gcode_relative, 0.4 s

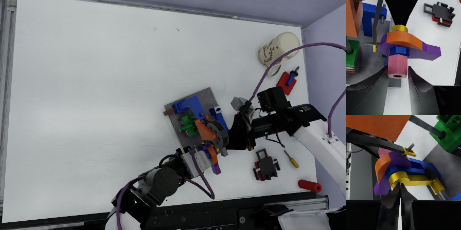R 270 -96 122, -24 90 -35, 62 -14 -77, 0. L 237 -18 121, 33 -91 -23, -89 -39 26, 26. Camera 297 199 700, 12 -23 -97, -2 -97 23

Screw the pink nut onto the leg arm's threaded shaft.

T2 G91 G1 X-1.1 Y-1.1 Z0.3 A6.1 B-14.4 C-0.9 S21.0
